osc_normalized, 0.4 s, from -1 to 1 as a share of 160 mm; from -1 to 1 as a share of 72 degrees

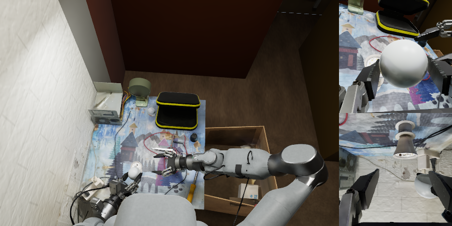R 358 53 121, 3 87 -49, -100 4 0, 70. L 310 130 128, 85 -42 -34, -25 -86 44, 57. Camera 9 -17 1295, 47 1 -88, 7 -100 2

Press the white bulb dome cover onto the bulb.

[0.000, 0.000, 0.000, 0.000, 0.000, 0.000, -0.44, 0.207, 0.025, -0.172, 0.248, -0.078, -0.096, 0.16]
